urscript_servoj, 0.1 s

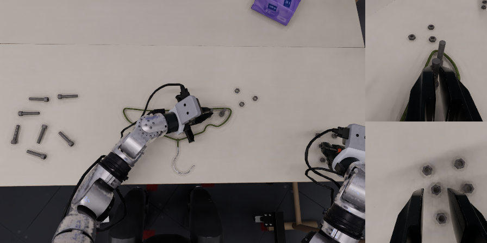R joints -26 -45 -18 15 3 70 39, 325 -364 44, 58 -3 -82, -7 -100 -1, 25. L joints -38 15 -30 26 -18 14 -33, 365 -45 45, 46 -82 -35, -87 -50 3, 7. Camera 151 24 719, 26 -1 -97, 15 -99 5
servoj([-0.4516, -0.7783, -0.3181, 0.2633, 0.0480, 1.2171, 0.6892]) # right
rq_move(180) # right
servoj([-0.6593, 0.2542, -0.5188, 0.4500, -0.3080, 0.2427, -0.5828]) # left
rq_move(235) # left

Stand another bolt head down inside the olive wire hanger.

rq_move(178) # right
servoj([-0.6668, 0.2499, -0.5220, 0.4393, -0.3051, 0.2302, -0.5865]) # left
rq_move(255) # left
